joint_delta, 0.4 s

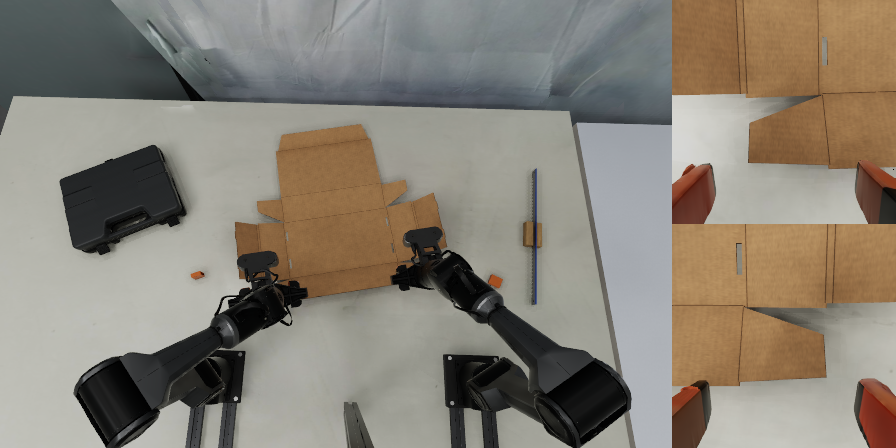R joints 31 84 -40 -8 41 28, 228 -172 87, 18 3 -98, 17 -98 1, 82. L joints -47 79 -34 17 45 -71, 171 164 91, 21 2 -98, 17 -99 2, 82. Camera 60 22 971, 31 0 -95, 2 -100 0

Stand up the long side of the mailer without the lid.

R500500500499501500499 L491522496504502483499
